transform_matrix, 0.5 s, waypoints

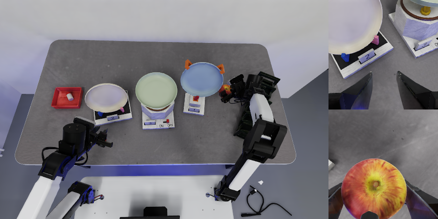R 496 -368 72, 55 31 -77, 49 -87 0, 67. L 241 213 209, 66 -25 -71, -35 -94 1, 30. Camera -1 -6 942, 41 -4 -91, -2 -100 3
right matrix: 0.674 0.491 0.552 0.496 0.382 -0.871 0.308 -0.368 0.632 0.004 -0.775 0.072; gripper: 0.067
left matrix: 0.666 -0.351 0.658 0.241 -0.244 -0.936 -0.252 0.213 0.705 0.008 -0.709 0.209; gripper: 0.030

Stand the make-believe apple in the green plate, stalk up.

right matrix: 0.697 0.461 0.548 0.426 0.389 -0.886 0.251 -0.350 0.602 0.038 -0.798 0.156; gripper: 0.027
left matrix: 0.667 -0.351 0.657 0.241 -0.244 -0.936 -0.252 0.213 0.704 0.008 -0.710 0.208; gripper: 0.031
